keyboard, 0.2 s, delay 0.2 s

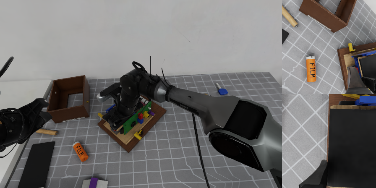R -86 501 319, -28 96 6, 63 13 76, 91. L -261 334 212, 5 77 64, 74 -46 50, 23. Camera 597, -2 75 66, 100 3 0

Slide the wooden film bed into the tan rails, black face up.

R> d4 w4 x1 L> x1
